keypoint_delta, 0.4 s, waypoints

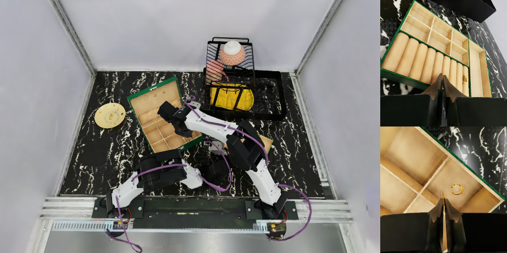R -28 895 491, 14 86 48, 94 4 -35, 3. L 183 912 405, 46 15 87, 76 -57 -31, 0. Camera 951, -1 86 50, 100 1 0

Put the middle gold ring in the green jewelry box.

R509527505515498500506496503 L499503500500504500500503500
